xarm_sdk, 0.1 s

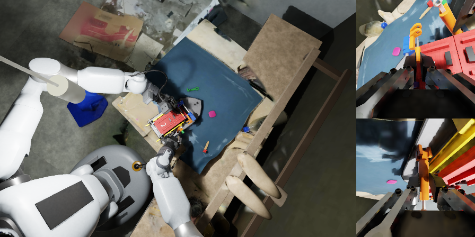R 512 15 61, 61 32 -72, -37 93 10, 18. L 576 81 91, 34 -76 -55, -85 1 -52, 9. Camera 463 -40 1087, 8 11 -99, 81 -59 0
right.set_servo_cartesian([511.9, 14.7, 60.7, 172.0, 43.1, -163.9])
right.set_gripper_position(157)
left.set_servo_cartesian([576.0, 80.6, 90.7, -136.6, -40.3, -121.9])
left.set_gripper_position(79)

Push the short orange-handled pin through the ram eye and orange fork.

right.set_servo_cartesian([516.2, 14.5, 61.2, 170.3, 38.2, -165.0])
right.set_gripper_position(0)
left.set_servo_cartesian([575.9, 80.7, 90.6, -136.5, -40.3, -121.8])
left.set_gripper_position(0)
